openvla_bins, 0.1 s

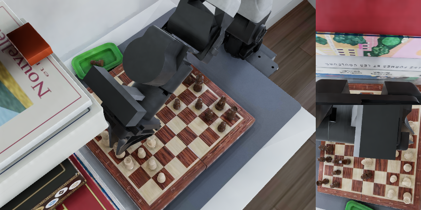R -70 74 532, -62 75 25, -67 -66 34, 14. Camera 573, -1 -45 -89

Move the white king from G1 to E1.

128 128 127 128 128 128 34
